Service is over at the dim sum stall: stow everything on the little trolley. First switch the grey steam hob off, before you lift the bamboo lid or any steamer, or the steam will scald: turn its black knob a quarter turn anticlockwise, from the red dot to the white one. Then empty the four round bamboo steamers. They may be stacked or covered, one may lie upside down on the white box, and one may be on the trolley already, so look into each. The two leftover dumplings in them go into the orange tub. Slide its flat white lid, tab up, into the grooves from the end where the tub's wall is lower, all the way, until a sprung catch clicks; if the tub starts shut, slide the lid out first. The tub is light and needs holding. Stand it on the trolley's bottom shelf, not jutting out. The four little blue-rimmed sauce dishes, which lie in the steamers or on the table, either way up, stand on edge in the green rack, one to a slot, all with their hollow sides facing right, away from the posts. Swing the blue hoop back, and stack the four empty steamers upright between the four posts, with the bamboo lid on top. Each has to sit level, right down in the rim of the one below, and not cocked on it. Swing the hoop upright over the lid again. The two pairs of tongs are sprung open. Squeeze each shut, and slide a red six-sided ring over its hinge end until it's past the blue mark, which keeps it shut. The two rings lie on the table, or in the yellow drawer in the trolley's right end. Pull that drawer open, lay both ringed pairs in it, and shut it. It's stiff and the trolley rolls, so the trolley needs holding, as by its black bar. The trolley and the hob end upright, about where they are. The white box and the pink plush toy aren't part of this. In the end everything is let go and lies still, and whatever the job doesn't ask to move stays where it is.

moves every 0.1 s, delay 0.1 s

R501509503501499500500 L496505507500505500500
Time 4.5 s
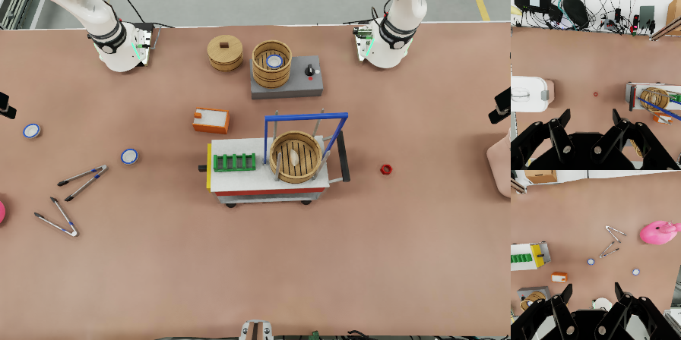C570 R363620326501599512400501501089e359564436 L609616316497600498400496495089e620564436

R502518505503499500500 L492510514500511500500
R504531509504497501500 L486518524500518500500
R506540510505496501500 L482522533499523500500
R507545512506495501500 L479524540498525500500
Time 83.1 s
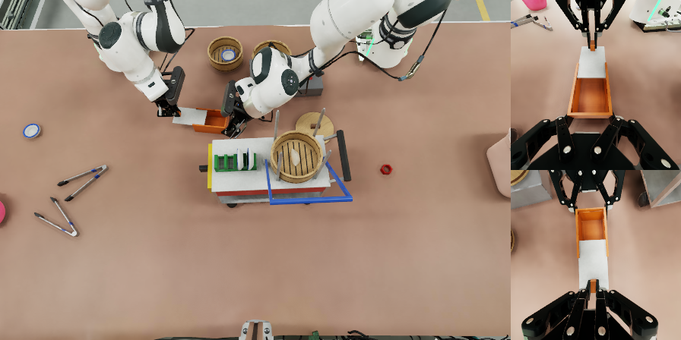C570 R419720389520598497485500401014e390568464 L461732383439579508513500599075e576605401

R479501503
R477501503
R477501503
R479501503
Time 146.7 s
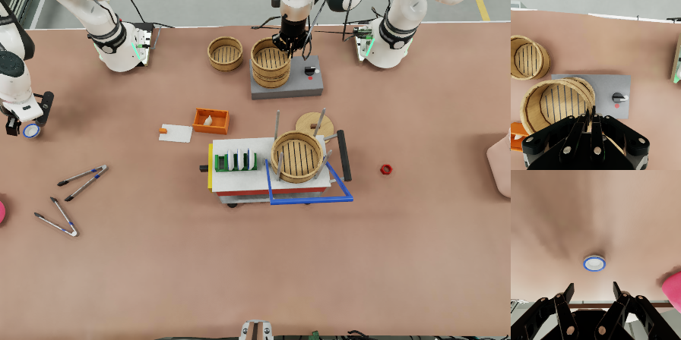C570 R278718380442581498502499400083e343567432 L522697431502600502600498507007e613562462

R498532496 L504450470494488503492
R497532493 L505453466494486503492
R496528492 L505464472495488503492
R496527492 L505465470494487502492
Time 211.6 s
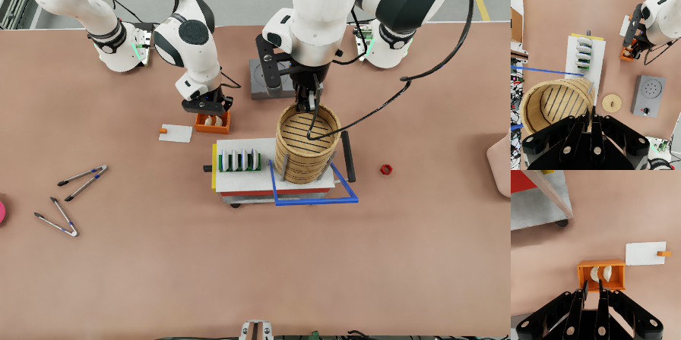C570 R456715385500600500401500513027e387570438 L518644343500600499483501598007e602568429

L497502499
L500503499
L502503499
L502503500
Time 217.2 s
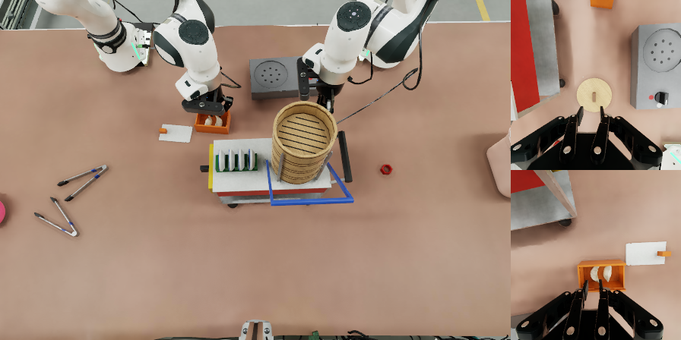C570 R456715385500600500401500513027e387570438 L544700376501600501499499600039e609563446

L502524499
L502522499
L502518499
L501516499
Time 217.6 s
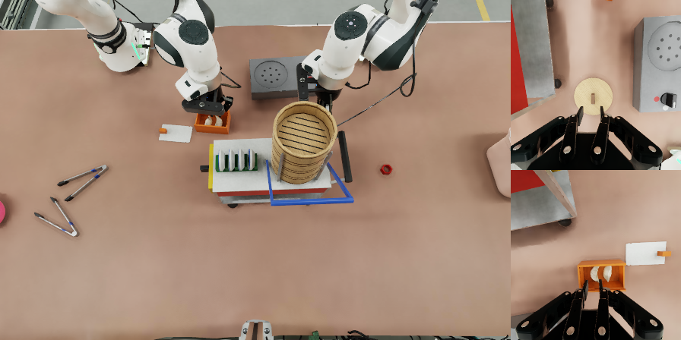C570 R456715385500600500401500513027e387570438 L545706377501600501499499600039e607564442

L501515498
L501515498
L502515498
L502516499
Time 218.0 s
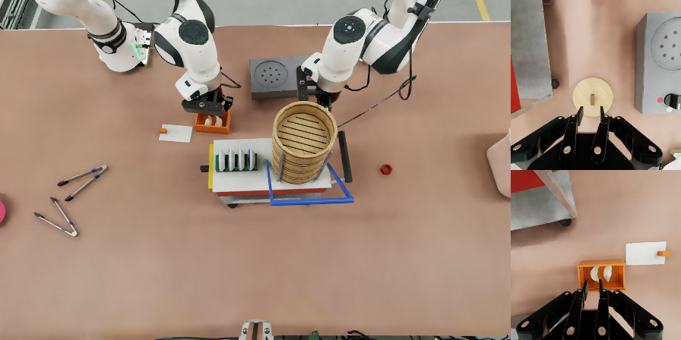C570 R456715385500600500401500513027e387570438 L545709377501600501500499600039e607564439

L502513499
L501510498
L501508498
L501506497
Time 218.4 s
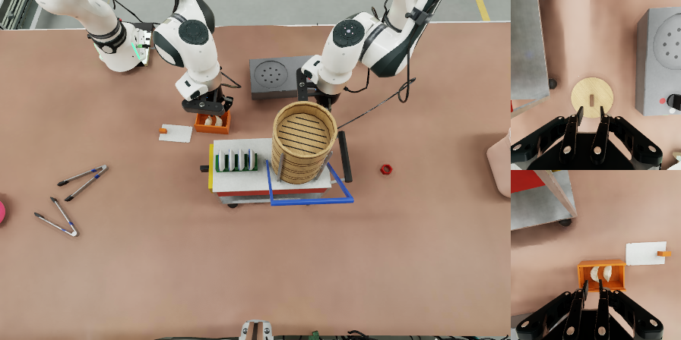C570 R456715385500600500401500512027e387570438 L545711378501600501500499600039e606565438

L501505497
L501505497
L501505498
L500504499
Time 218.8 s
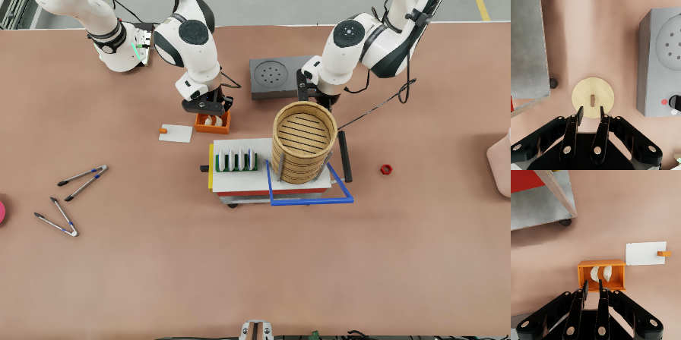C570 R456715385500600500401500512027e387570438 L546712377501600500498500600039e606565437

L500503500
hold
hold
hold
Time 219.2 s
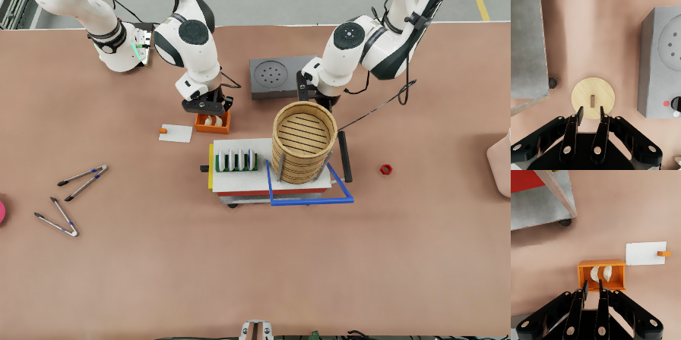C570 R456715385500600500401500512027e387570438 L546713377500600500497500600039e606565436

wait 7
L499504499500501500500
L499510499
L499518499
L498525499
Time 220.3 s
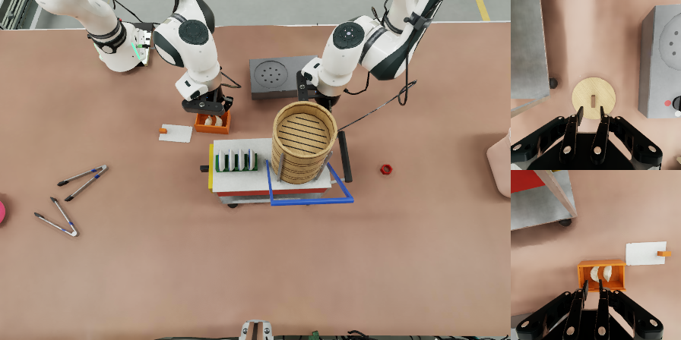C570 R456715385500600500401500512027e387570438 L546714376501600499498501600039e606566435

L498523501
L498523502
L497520502
L497517501
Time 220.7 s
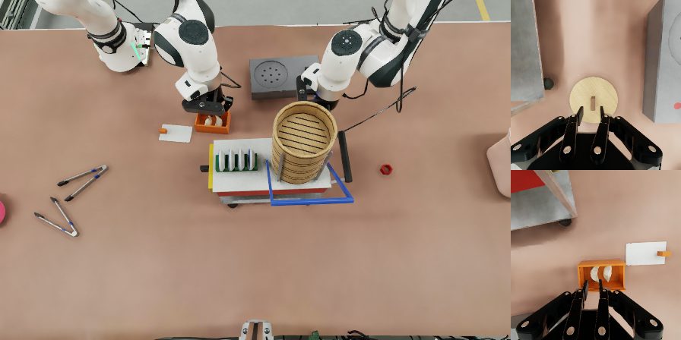C570 R456715385500600500401500512027e387570438 L546719376500600500498500600039e604567430

L496515500
L496511500
L495510500
L495511500
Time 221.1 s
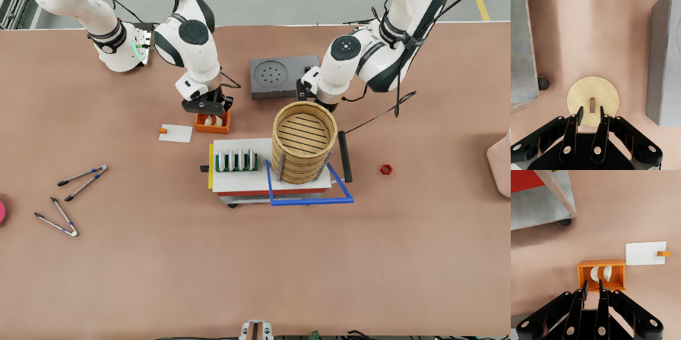C570 R456715385500600500401500512027e387570438 L547723377500600500498500600039e604569427

L495512500
L495512500
L495509500
L495507499
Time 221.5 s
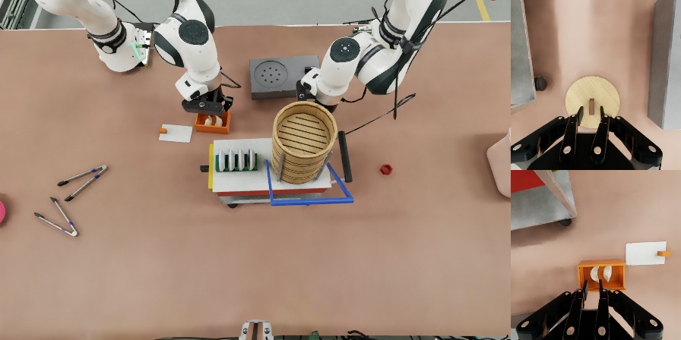C570 R456715385500600500401500512027e387570438 L547725377500600500498500600039e603570426

L495504499
L495503498
L495503499
L495503499
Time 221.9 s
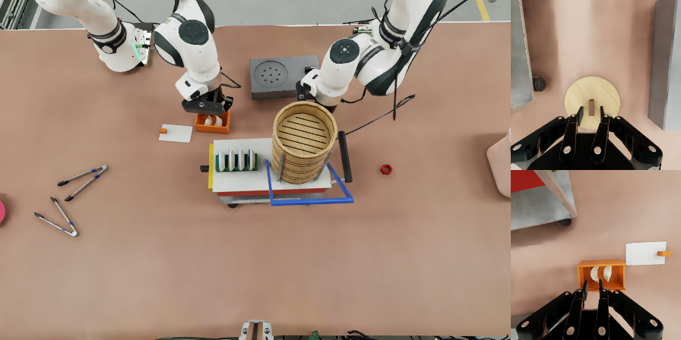C570 R456715385500600500401500512027e387570438 L546725377500600500498500600039e603570425

L497503500
L498502500
hold
hold
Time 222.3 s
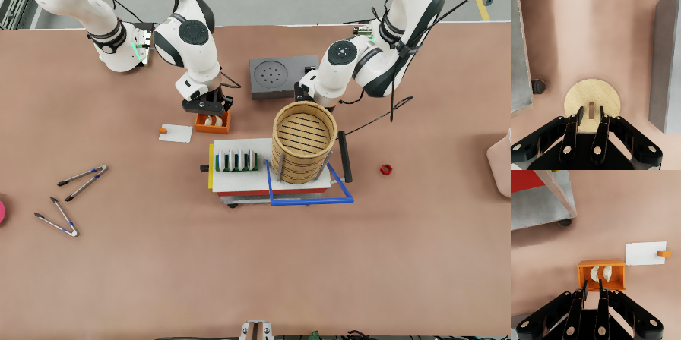C570 R456715385500600500401500512027e387570438 L545726377500600500498500600039e602571424

hold
hold
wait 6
L502499500500501500460
L502499500500501500460
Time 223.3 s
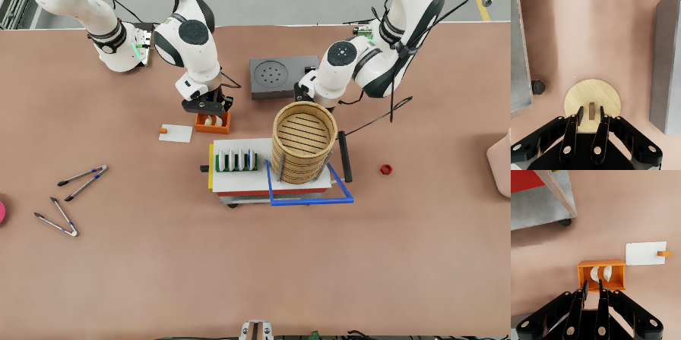C570 R456715385500600500401500512027e387570438 L545726377500600501498499600039e602571424

L502499500500501500461
L502499500500501500478
L502499500500501500488
L502499500500501500487
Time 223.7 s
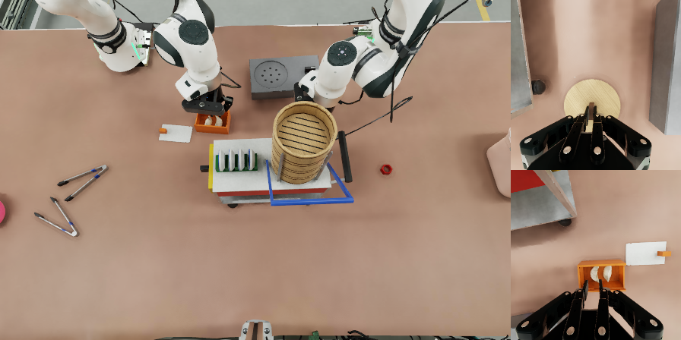C570 R456715385500600500401500512027e387570438 L545726377500600501498499600012e602571424

L502499500500501500487
hold
hold
hold
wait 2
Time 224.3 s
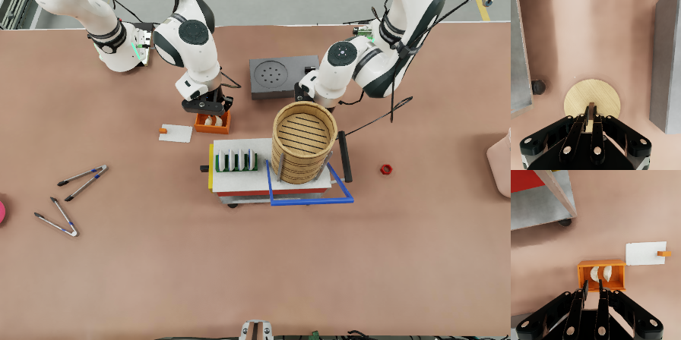C570 R456715385500600500401500512027e387570438 L545726376500600501499499600012e602571424

hold
L499489502
L499480502
L499460501
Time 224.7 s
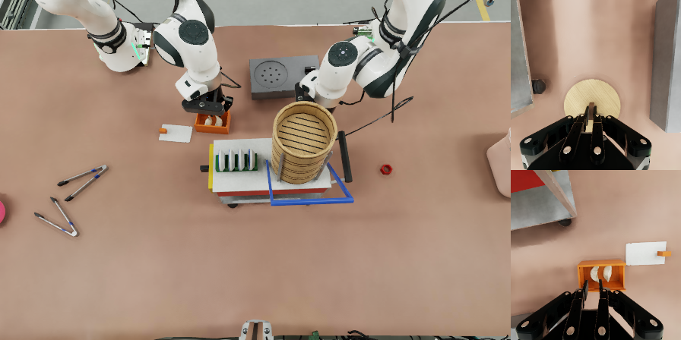C570 R456715385500600500401500512027e387570438 L546726376500600501500499600012e602570425

L498443499
L498428497
L497419495
L496416494498498501490
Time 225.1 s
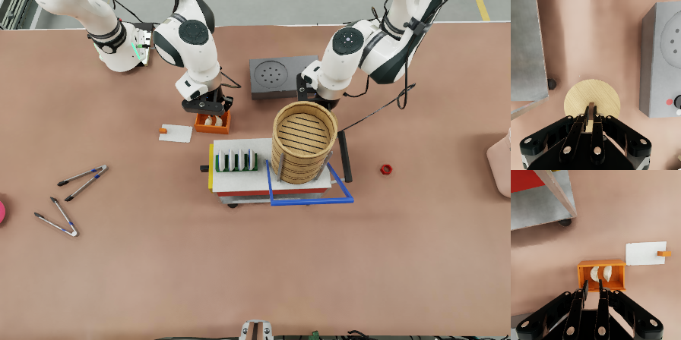C570 R456715385500600500401500512027e387570438 L546712376501600502500498600012e606566436

L493416494
L491418494
L489420494
L487421493500499503490
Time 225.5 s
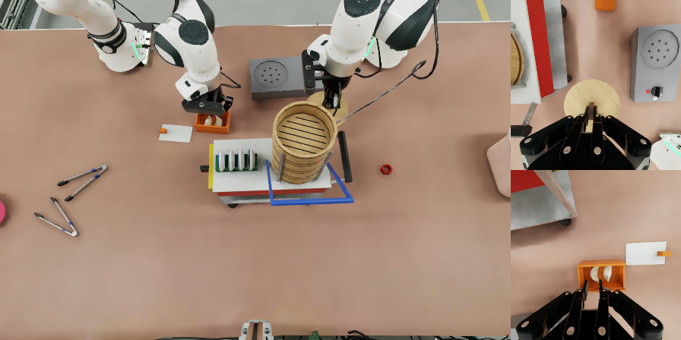C570 R456715385500600500401500512027e387570438 L547687374503600499499501600012e612562455

L486422491501499503490
L485422489501499504490
L484422489502499504490
L482422487502499505490
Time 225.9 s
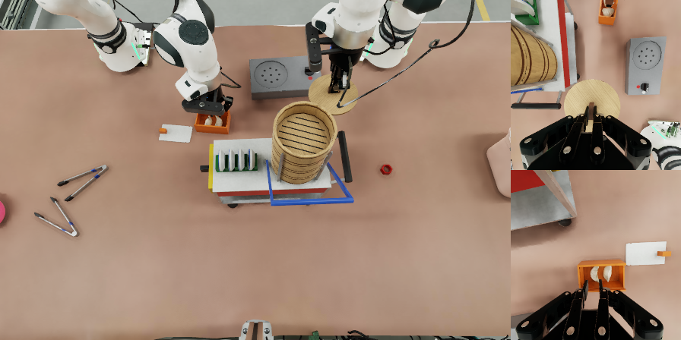C570 R456715385500600500401500512027e387570438 L547664372504600497498503600012e615562465

L481422485502500505490
L479423481503500505490
L478424477503500504490
L476433469503500504490
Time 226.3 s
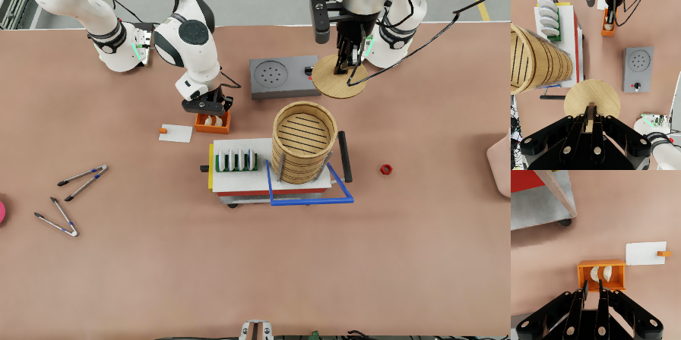C570 R456715385500600500401500512027e387570438 L545640370504600497497504600012e616562466

L472443461503500503490
L469463452503500502490
L467479445504499502490
L465491441504499501490
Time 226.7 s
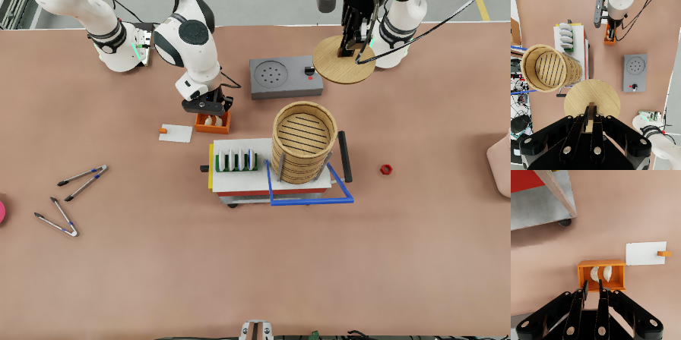C570 R456715385500600500401500512027e387570438 L541622363502600496497504600012e614562460

L464496440504498501490
L465496441503498501490
L466495442503498502490
L468495442503498502490
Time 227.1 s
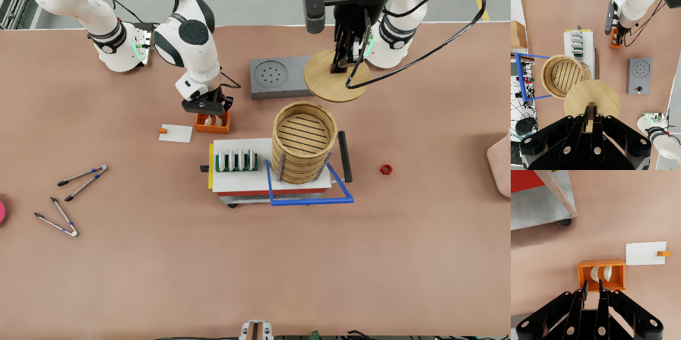C570 R456715385500600500401500512027e387570438 L535619350502600497497503600012e609563444

L470496445503498501490
L474499456502498501490
L474507462502498502490
L476512467
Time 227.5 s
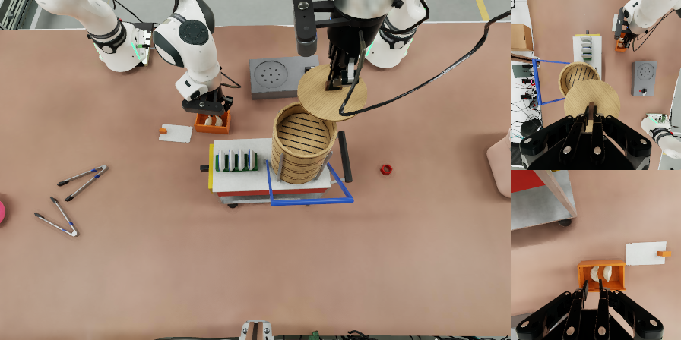C570 R456715385500600500401500512027e387570438 L531617338502600499497501600012e604568429

L479514471
L481514474
L483513478
L485513481501499501490
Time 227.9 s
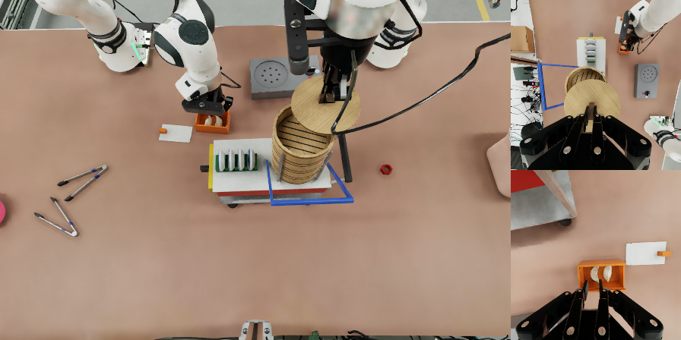C570 R456715385500600500401500512027e387570438 L528619332501600499498501600012e602571423

L486514484
L487515485
L487516485
L486516484
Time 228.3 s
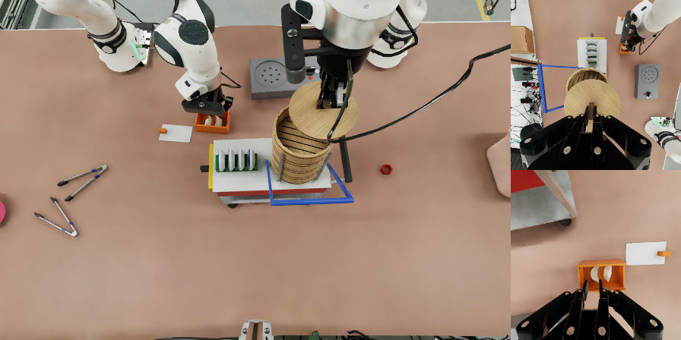C570 R456715385500600500401500512027e387570438 L527621330501600500498500600012e601573421

L486515484
L486513484
L486511485
L487509485
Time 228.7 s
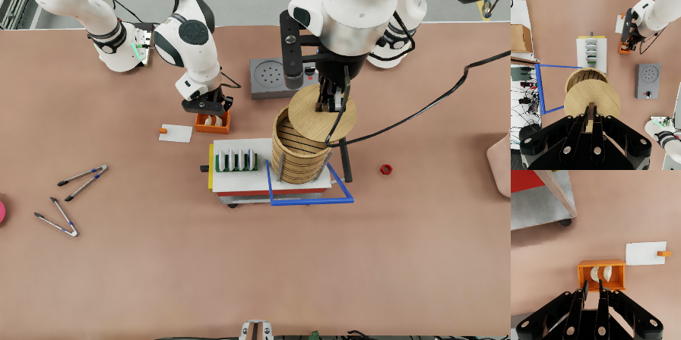C570 R456715385500600500401500512027e387570438 L527623330502600501498499600012e600573420

L487509486
L487509486
L488509487
L491507491
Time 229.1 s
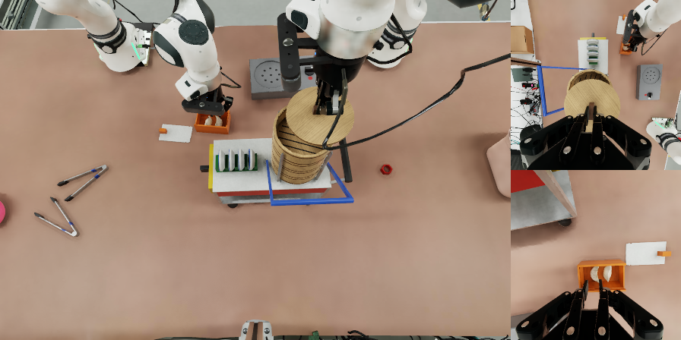C570 R456715385500600500401500512027e387570438 L525624328501600500498500600012e600574419

L495504494
L499501497
L502498500
L503496502
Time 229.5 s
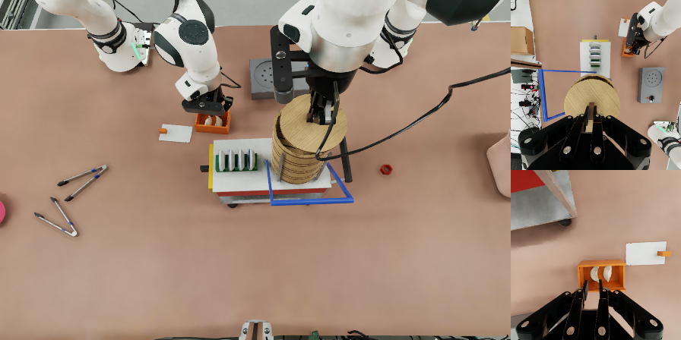C570 R456715385500600500401500512027e387570438 L522626326500600500497500600012e598576416

L503497503
L503498504
L504499504
L504500504
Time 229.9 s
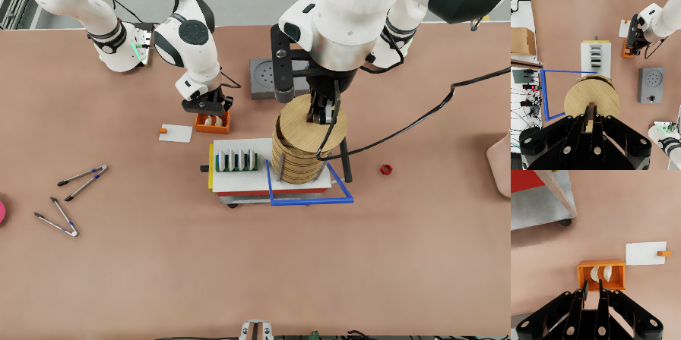C570 R456715385500600500401500512027e387570438 L522625325500600500497500600012e598576416

L504500504
L504501504
L503501503
L503502503
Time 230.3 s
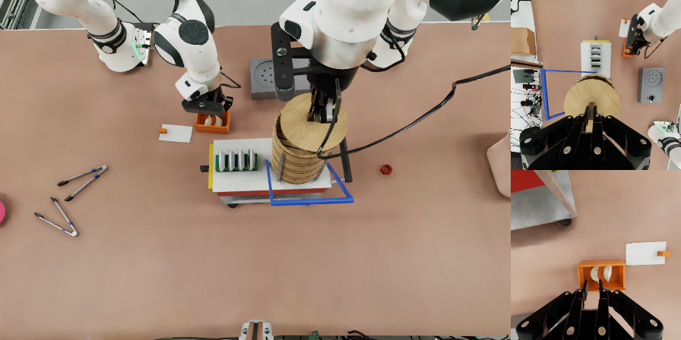C570 R456715385500600500401500512027e387570438 L523625326500600500497500600012e598576416

L502502502
L501501501
hold
hold
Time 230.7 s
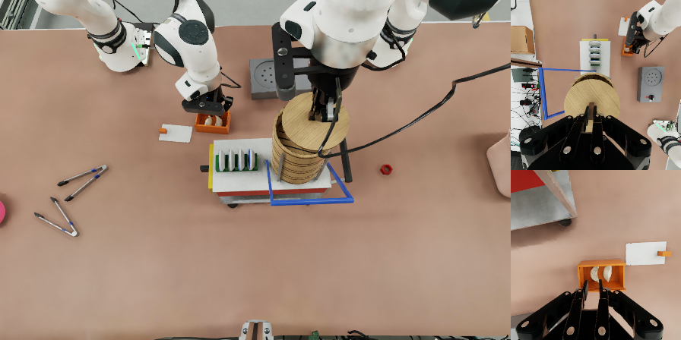C570 R456715385500600500401500512027e387570438 L523625327501600500497500600012e598576417

hold
L495501499
L491501498501501500490
L486503498
L483504497
L484507496
L487509494
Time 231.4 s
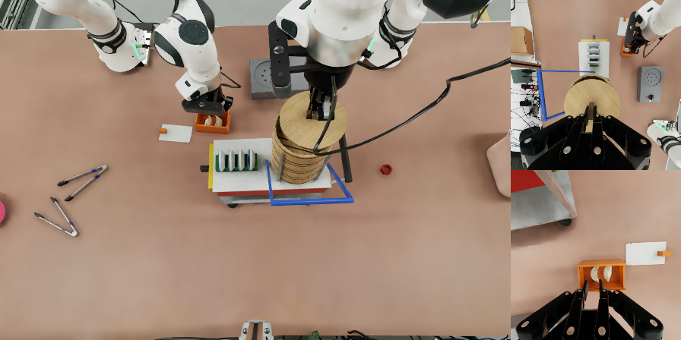C570 R456715385500600500401500512027e387570438 L522626328502600500498500600012e598576417

L490510493
L492510492
L492509492
L492509493
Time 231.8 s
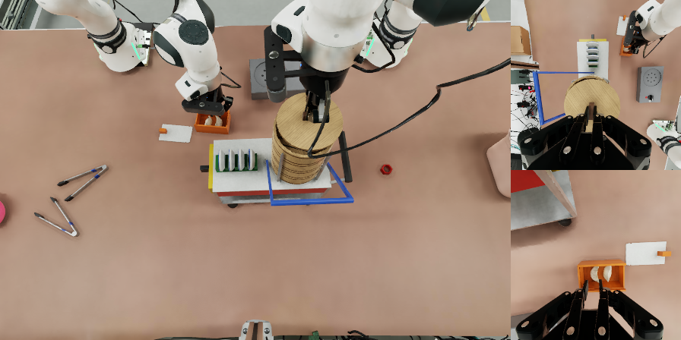C570 R456715385500600500401500512027e387570438 L521628328502600501498499600012e597576416

L492510493
L493511493
L493511494
L494510494
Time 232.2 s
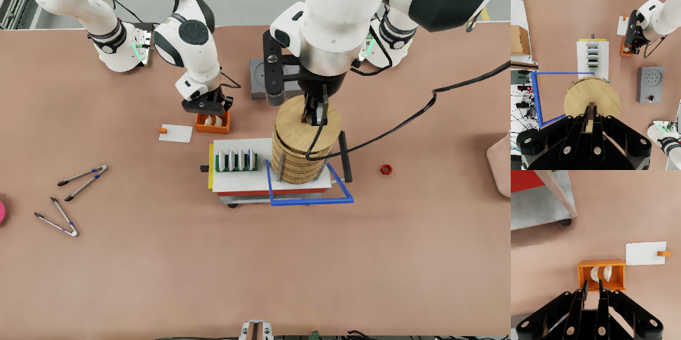C570 R456715385500600500401500512027e387570438 L520630328502600501498499600012e597577416

L495508494
L495506494
L495506494
L495506494
L495506494
L495506494
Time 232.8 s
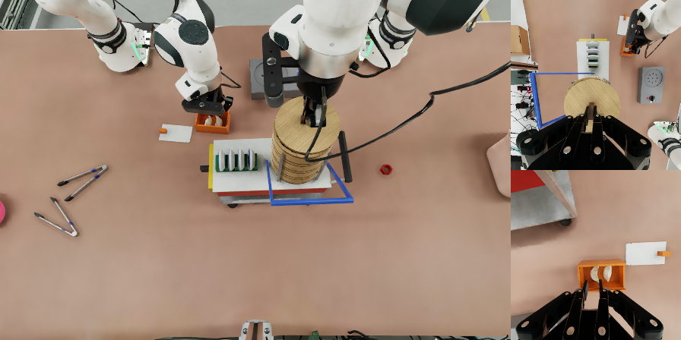C570 R456715385500600500401500512027e387570438 L520631327502600501498499600012e597577415

L496505495
L497504496
L498503498
L499502499
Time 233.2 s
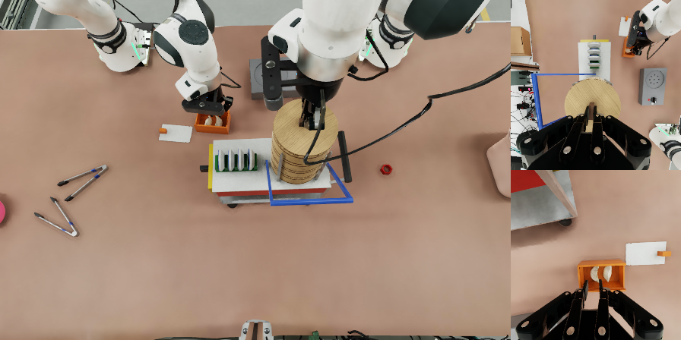C570 R456715385500600500401500512027e387570438 L519631326501600500497500600012e597577415

L499502499
L499502499
L499502499
L499502499
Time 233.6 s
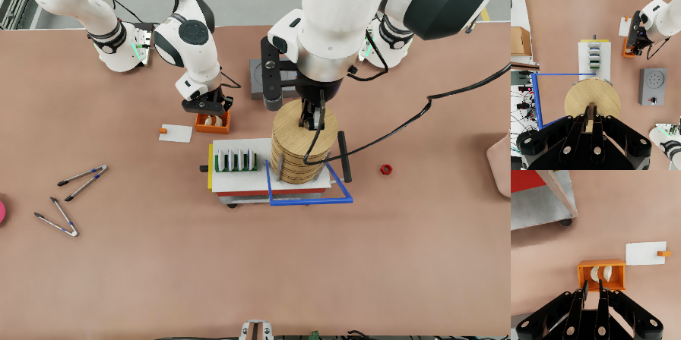C570 R456715385500600500401500512027e387570438 L519631326501600500497500600012e597577415

L499502499
hold
hold
hold
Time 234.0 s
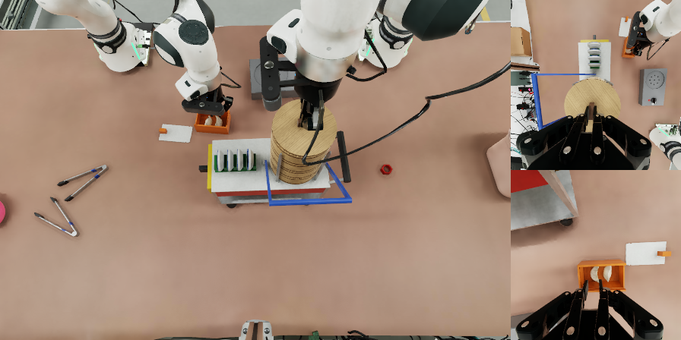C570 R456715385500600500401500512027e387570438 L519632326501600500497500600012e597577415

L502501500
L502501500
L502501500
L502501500500500499527
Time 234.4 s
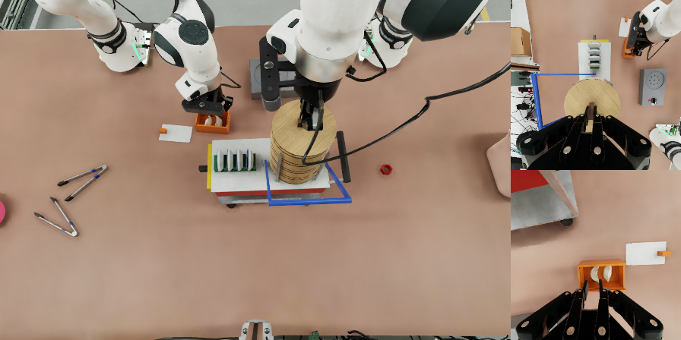C570 R456715385500600500401500512027e387570438 L518632326501600500497500600012e597577415

L502501500500500499527
L502501500500500499527
L501499501501500500517
L500494502
